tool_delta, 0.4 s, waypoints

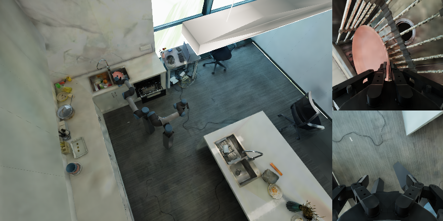R 255 2289 1162, 1 100 -1, 14 -2 -99, 85. L -972 2623 2050, -21 76 61, -13 60 -79, 8. Camera 2987, 0 89 45, 100 0 0

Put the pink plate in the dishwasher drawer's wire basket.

L494497489499500500493
